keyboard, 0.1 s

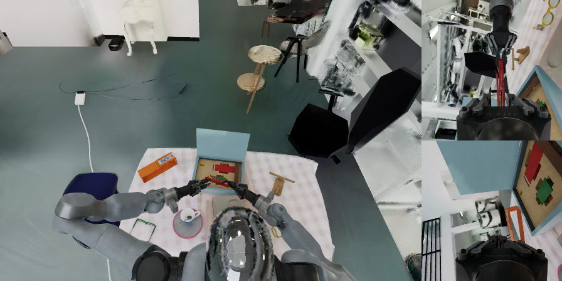R 107 1056 574, -76 13 64, -6 96 -26, 5. L 7 1034 559, 88 17 45, -5 96 -27, 27. Camera 1258, 1 78 63, 100 -1 0

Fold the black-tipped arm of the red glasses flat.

R> x5 L> a4 f1 e1
